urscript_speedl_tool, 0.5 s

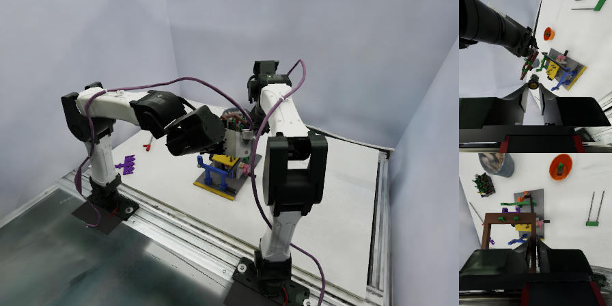R 85 443 654, 6 78 62, 81 33 -49, 11. L -20 373 534, 63 39 67, 0 86 -50, 25. Camera 692, -1 63 77, 100 1 0

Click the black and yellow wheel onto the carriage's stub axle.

speedl(in_tool([0.000, -0.001, 0.001, 0.00, 0.00, 0.00]), a=5) # right
rq_move(255) # right
speedl(in_tool([-0.017, 0.009, 0.043, -0.01, -0.05, 0.03]), a=5) # left
rq_move(255) # left
